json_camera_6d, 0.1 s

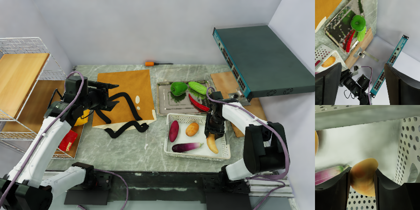R 266 155 895, 6 48 87, 97 18 -17, 32. L -180 -47 769, 33 -30 89, 6 -94 -34, 64. Camera 888, -2 -55 -84
{"right": {"position": [0.266, 0.155, 0.895], "rotation": [0.242, -0.857, 0.455, 0.968, 0.183, -0.171], "gripper": 0.032}, "left": {"position": [-0.180, -0.047, 0.769], "rotation": [-0.941, -0.162, 0.297, 0.055, -0.939, -0.338], "gripper": 0.064}}

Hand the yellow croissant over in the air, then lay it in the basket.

{"right": {"position": [0.263, 0.171, 0.909], "rotation": [0.219, -0.851, 0.477, 0.975, 0.174, -0.137], "gripper": 0.009}, "left": {"position": [-0.180, -0.047, 0.769], "rotation": [-0.942, -0.162, 0.295, 0.055, -0.940, -0.338], "gripper": 0.064}}
